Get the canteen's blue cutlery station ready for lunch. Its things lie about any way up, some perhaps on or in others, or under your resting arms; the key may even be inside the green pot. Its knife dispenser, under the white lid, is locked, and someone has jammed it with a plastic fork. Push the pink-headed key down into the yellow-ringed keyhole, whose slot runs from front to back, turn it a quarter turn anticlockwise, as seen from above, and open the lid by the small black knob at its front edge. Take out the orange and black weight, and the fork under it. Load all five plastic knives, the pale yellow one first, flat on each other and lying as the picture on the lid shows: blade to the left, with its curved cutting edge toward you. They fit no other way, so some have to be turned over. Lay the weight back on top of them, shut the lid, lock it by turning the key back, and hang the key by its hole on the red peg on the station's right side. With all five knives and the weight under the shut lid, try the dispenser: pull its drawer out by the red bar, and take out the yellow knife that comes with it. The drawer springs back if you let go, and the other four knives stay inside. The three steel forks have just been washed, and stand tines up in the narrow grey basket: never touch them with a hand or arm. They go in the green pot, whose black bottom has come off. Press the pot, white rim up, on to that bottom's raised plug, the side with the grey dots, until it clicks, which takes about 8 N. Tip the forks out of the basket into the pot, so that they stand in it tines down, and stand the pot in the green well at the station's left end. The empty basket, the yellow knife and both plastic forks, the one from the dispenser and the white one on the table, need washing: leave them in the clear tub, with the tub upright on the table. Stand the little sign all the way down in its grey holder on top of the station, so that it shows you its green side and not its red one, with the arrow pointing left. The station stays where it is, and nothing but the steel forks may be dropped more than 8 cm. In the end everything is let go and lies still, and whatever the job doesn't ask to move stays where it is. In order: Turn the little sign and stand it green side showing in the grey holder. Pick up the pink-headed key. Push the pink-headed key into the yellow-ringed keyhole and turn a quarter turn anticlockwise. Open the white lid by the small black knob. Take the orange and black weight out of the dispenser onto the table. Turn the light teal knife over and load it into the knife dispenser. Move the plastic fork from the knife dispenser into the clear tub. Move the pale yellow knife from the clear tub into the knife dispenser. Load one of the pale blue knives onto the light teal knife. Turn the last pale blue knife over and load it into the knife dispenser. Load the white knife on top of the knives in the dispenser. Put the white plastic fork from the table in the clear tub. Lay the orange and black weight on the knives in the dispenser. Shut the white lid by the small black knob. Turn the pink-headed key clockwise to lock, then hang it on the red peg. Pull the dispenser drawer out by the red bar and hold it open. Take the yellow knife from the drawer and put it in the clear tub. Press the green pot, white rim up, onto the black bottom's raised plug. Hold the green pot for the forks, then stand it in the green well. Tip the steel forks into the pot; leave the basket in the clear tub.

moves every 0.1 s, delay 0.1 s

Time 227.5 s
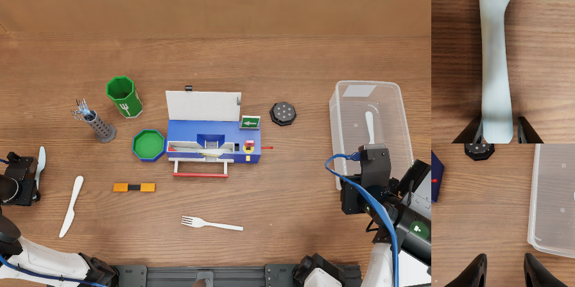C570 R571665289494583556599500510029 L370718285502600501600498499025

L499503498498500501489
L499503498498500501489
L499503498498500501494
L499503498498500501494
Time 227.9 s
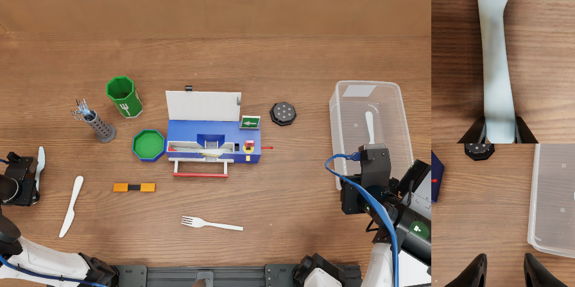C570 R571665289494583556599500510029 L370718285503600501600497499022

R491495499506501506500 L499488499499500501494
R481490498511501512500 L500473500499500501504
R482489499510501511500 L498473501
R480488501511501514500 L504465507504500503500
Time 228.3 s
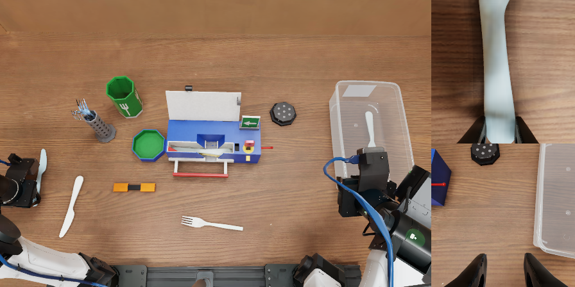C570 R568664288491579560599504511029 L372717283505600496600495499022

R478489501512501517500 L514459509506500504500
R480491501510501516500 L515458511507500504500
R479489501510500515506 L524463510508500503500
R479489501510500516506 L534470505506500500500
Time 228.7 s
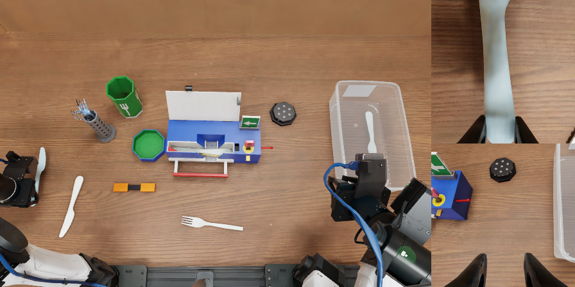C570 R563661288482571569598514511031 L375709283504600496600496499022

R479490500509499517500 L543472503506500498500
R484492500507499514500 L532476506506500499500
R484491501507498514500 L533476505507499498500
R482491500507498515500 L538477503506499496500
